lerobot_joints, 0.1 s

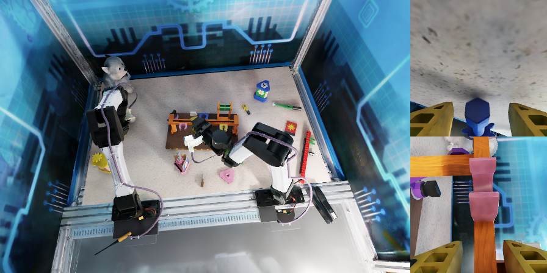R joints 51 111 36 73 15 -89, 332 34 145, 80 59 -2, 3 0 100, 31. L joints 7 137 108 -77 -26 40, 386 426 20, -29 42 -86, -62 -77 -16, 43. Camera -185 9 982, 46 -2 -89, -9 -100 -2
{"right_j1.pos": 50.5, "right_j2.pos": 110.7, "right_j3.pos": 36.2, "right_j4.pos": 73.3, "right_j5.pos": 14.7, "right_j6.pos": -88.8, "right_grip.pos": 33, "left_j1.pos": 6.8, "left_j2.pos": 137.1, "left_j3.pos": 108.1, "left_j4.pos": -76.6, "left_j5.pos": -26.1, "left_j6.pos": 39.6, "left_grip.pos": 46}

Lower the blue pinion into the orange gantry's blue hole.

{"right_j1.pos": 50.5, "right_j2.pos": 110.7, "right_j3.pos": 36.2, "right_j4.pos": 73.3, "right_j5.pos": 14.7, "right_j6.pos": -88.8, "right_grip.pos": 34, "left_j1.pos": 7.7, "left_j2.pos": 135.8, "left_j3.pos": 106.5, "left_j4.pos": -74.9, "left_j5.pos": -26.0, "left_j6.pos": 40.1, "left_grip.pos": 47}
